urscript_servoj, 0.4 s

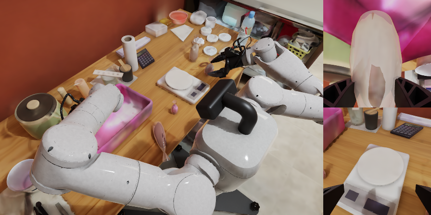R joints 11 55 -6 -128 55 31 48, 263 -412 185, 75 31 -58, 40 -92 2, 89. L joints 143 60 -133 -104 14 32 -70, 544 257 183, 59 49 -64, -70 70 -11, 41. Camera -28 321 868, 39 -45 -81, -76 -65 0
servoj([0.1904, 0.9674, -0.0987, -2.2427, 0.9595, 0.5405, 0.8409]) # right
rq_move(1) # right
servoj([2.4904, 1.0516, -2.3176, -1.8149, 0.2471, 0.5585, -1.2185]) # left
rq_move(138) # left

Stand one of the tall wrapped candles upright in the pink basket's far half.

servoj([2.5237, 1.1584, -2.2727, -1.7841, 0.3120, 0.5356, -1.2269]) # left
rq_move(168) # left
